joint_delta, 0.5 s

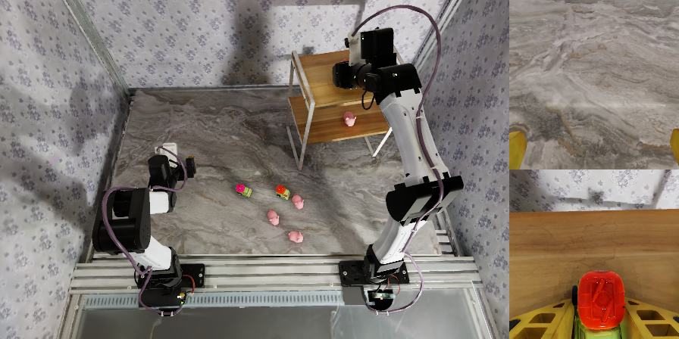R joints 12 103 121 -56 1 1, 476 -210 353, 77 13 -63, 16 -99 0, 30. L joints 2 90 23 38 1 1, 381 325 61, 87 4 -49, 4 -100 -2, 93. Camera -149 33 951, 48 1 -88, -1 -100 -2

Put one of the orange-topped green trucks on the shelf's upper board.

R501497499506504503470
